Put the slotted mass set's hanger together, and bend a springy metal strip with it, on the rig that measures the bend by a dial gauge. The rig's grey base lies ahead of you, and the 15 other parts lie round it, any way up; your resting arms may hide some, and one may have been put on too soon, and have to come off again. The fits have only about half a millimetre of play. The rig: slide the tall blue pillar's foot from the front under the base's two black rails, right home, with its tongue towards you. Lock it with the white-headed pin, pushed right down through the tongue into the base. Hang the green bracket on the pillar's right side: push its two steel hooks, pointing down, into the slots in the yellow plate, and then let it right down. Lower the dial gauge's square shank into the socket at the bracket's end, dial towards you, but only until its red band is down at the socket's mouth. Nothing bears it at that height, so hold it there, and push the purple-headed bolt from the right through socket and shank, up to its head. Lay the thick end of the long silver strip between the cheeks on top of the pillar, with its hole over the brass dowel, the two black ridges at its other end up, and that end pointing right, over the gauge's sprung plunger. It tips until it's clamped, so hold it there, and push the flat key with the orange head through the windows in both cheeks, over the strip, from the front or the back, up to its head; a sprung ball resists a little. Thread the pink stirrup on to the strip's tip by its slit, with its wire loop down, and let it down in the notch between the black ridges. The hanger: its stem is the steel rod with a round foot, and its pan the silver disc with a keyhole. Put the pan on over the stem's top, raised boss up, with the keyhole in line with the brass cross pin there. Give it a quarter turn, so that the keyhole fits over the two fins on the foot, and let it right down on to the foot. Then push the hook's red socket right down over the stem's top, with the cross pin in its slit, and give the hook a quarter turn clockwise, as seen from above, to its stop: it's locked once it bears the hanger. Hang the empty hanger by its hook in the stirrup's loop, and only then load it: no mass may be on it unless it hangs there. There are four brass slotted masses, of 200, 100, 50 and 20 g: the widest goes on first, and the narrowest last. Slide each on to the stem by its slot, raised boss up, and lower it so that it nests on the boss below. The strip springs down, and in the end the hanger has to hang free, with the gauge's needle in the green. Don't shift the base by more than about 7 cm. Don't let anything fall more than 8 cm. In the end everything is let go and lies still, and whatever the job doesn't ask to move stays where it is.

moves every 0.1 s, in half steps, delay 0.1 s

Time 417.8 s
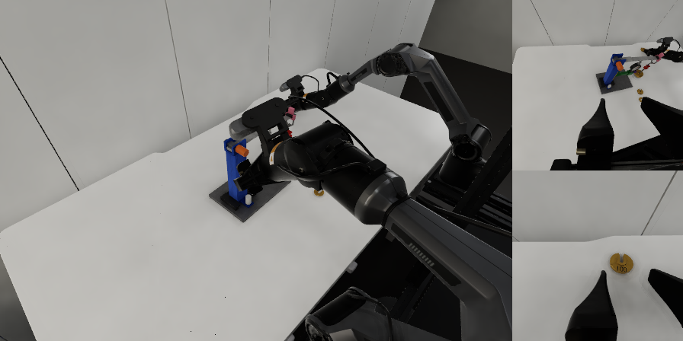C544 R521665506437551559569501572062 L500600351466571562583491555062

R497502514 L489514463487492501500
R497500514 L491512467490492501500
R497498514 L492512469492492500500
R496498513 L492510472492492500500
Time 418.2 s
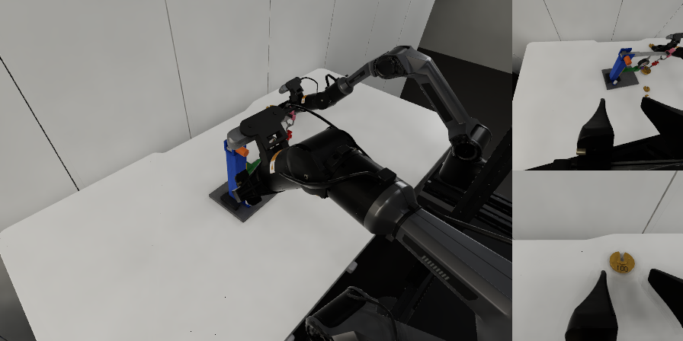C544 R521667507437551559569501572062 L499601346463573558581494559062

R496496513 L492510474492492500500
R496496513 L493510476492494500500
R496498513 L493510476492494500500
R497496511 L493510479492494500500
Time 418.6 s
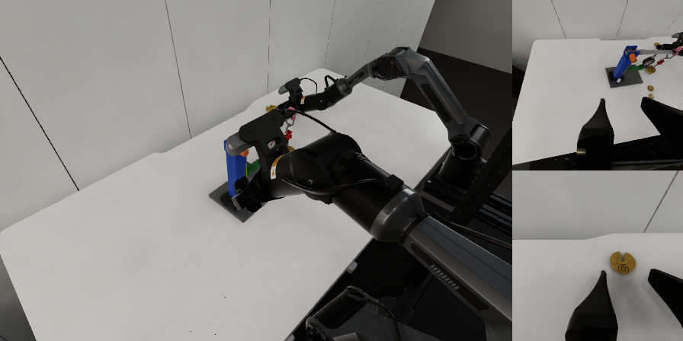C544 R520668507437551559569501572062 L498602343461574555579495561062

R500496511 L495508486492496500500
R500494511 L496508490493496498500
R500492511 L497506491493498498500
R498492510 L497506494
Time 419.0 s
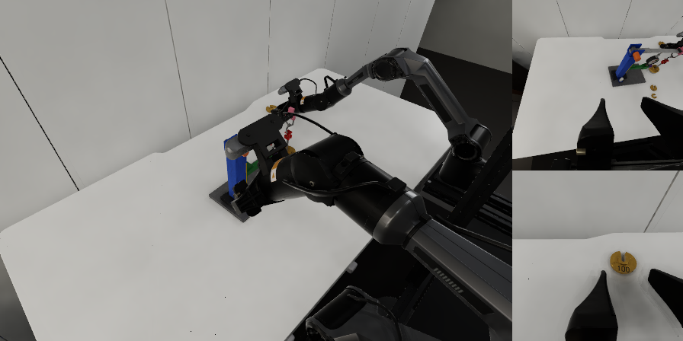C544 R520668507437551559569501572062 L498602341460574553577496563062

R498492510 L499506496
R500494508 L497502497
R500496506
hold
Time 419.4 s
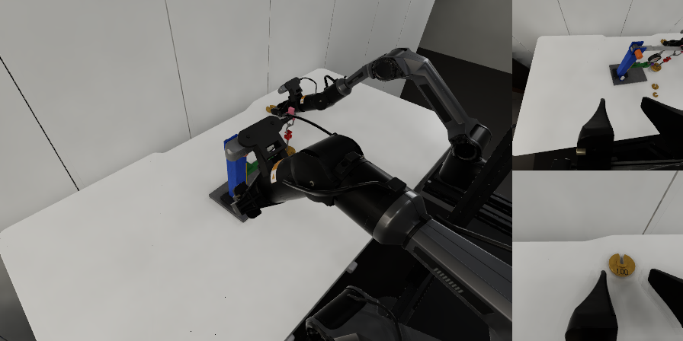C544 R520667509437550560570501572062 L498603341460575552577497563062

hold
hold
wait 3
R491506508
R484512515
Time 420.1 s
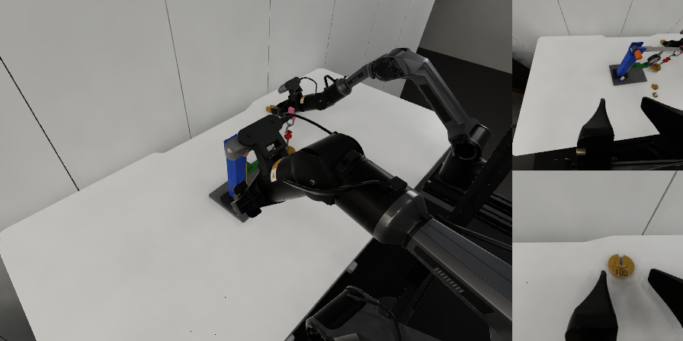C544 R519667509437549560570501572062 L498602341460575552577497563062

R481516518
R486518514
R491518511
R493516510
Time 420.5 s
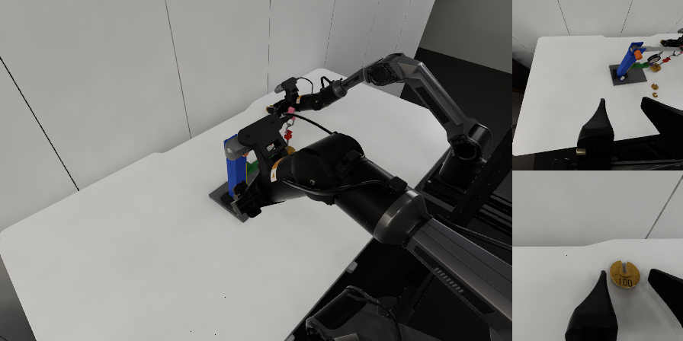C544 R516669512436548560569501572062 L498602341460575552577497563062

R493516510
R496512507
R499512504
R499510504
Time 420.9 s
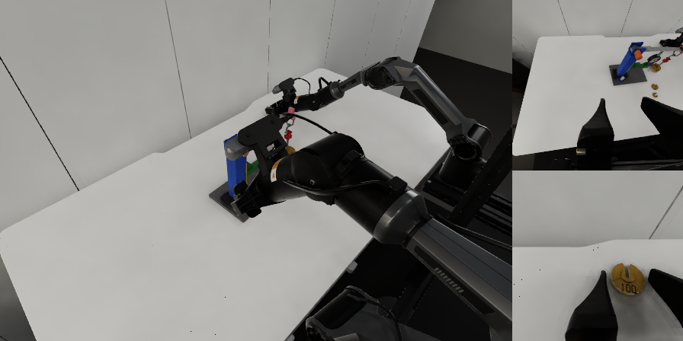C544 R515670514436548560569501572062 L498602341460575552577497563062

R500508503499502499494
R501508501497502497494
R503508500497502497492
R501506499499500499495
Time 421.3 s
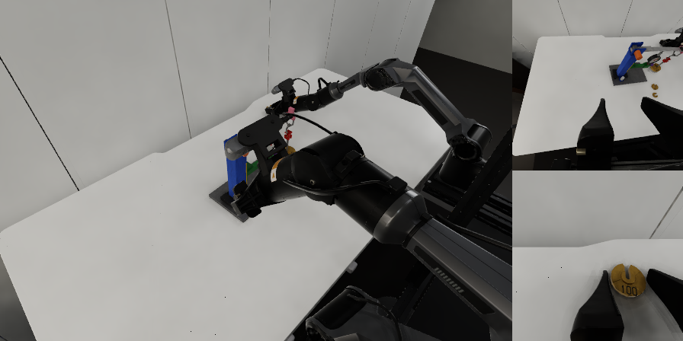C544 R514671514437548561570501572055 L498602341460575552577497563062

R500504497499500499494
R500506497499500499495
R500504497499500499493
R500504497499500499495
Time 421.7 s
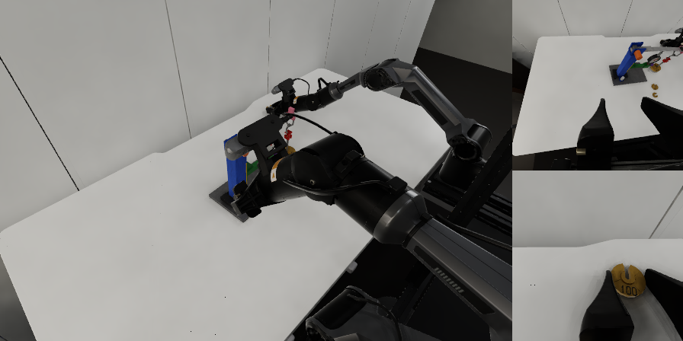C544 R514671514437548561570501572048 L498602341460575552577497563062

R500502497499500499493
R501500499499500499493
R501502499499500499460
R501504499499500499460
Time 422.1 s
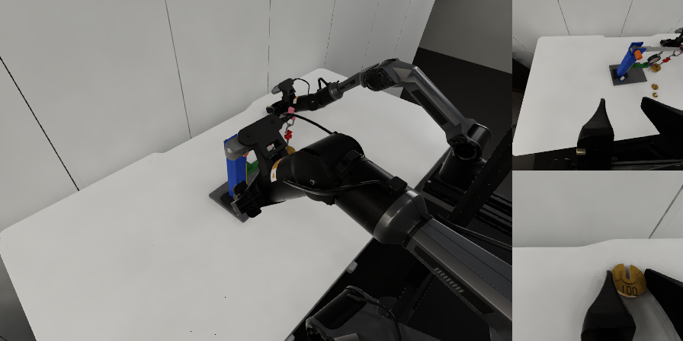C544 R515671515437548561570501571048 L498602341460575552577497563062

R500504497499500499460
hold
hold
hold
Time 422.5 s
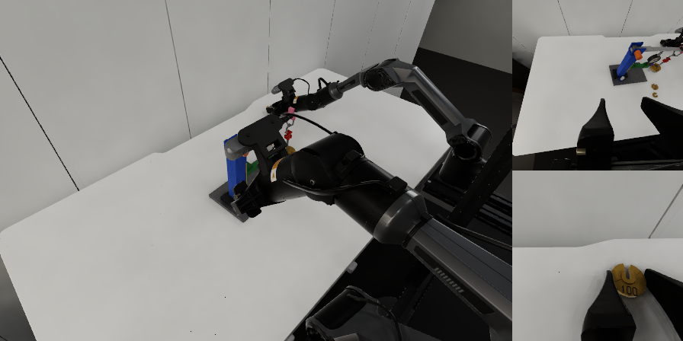C544 R515671515438549561570501571048 L498602341460575552577497563062

hold
R509480489
R516460479
R531442448
R540422426503498503490
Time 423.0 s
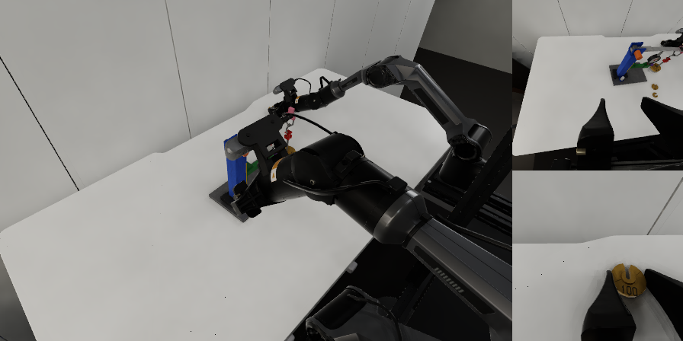C544 R518670510439553559570501571048 L498602341460575552577497563062

R534422420507498507490
R527430424508496509490
R524444427507498510490
R515456452507500510490
